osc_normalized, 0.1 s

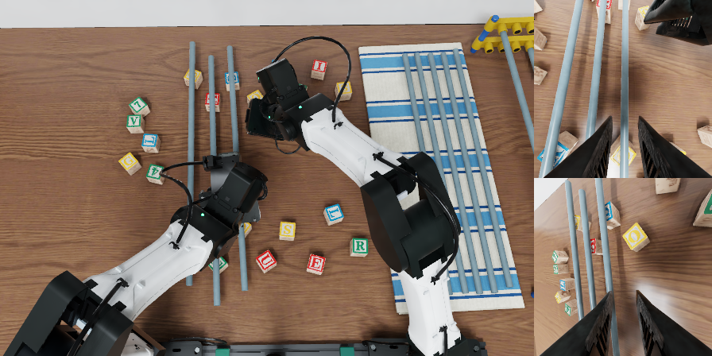R 463 50 74, 38 42 -82, 1 -89 -45, 31. L 306 91 80, 58 -6 -81, 8 -99 13, 31. Camera 17 31 925, 35 0 -94, -1 -100 0

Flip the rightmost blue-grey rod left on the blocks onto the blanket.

[0.004, 0.007, -0.008, -0.005, 0.001, -0.001, 0.39, 0.000, 0.000, 0.000, 0.000, 0.000, 0.000, 0.37]
